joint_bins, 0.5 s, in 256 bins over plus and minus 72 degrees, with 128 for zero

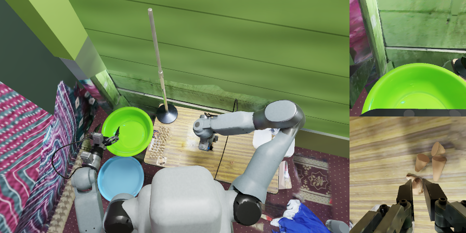R joints -128 -59 70 118 1 -10 -65, 340 -218 46, 3 -30 -95, 35 90 -27, 14. L joints 100 -64 -73 -133 -39 34 25, 418 343 234, 93 -24 -28, -24 -97 2, 101. Camera 40 12 1210, 38 -1 -93, -7 -100 -2

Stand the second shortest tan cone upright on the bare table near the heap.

131 171 129 136 144 129 147 23 128 128 128 128 128 128 128 255
